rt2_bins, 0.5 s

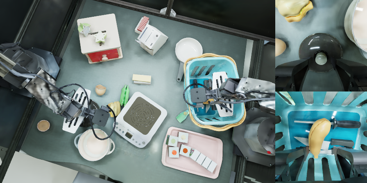R 93 -255 43, 8 3 -100, 93 35 9, 46. L -99 207 33, 0 -1 -100, -100 2 0, 43. Camera -119 -10 719, 22 6 -97, 27 -96 1

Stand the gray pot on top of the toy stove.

0 128 128 160 128 128 128 68 120 124 156 128 128 132 76
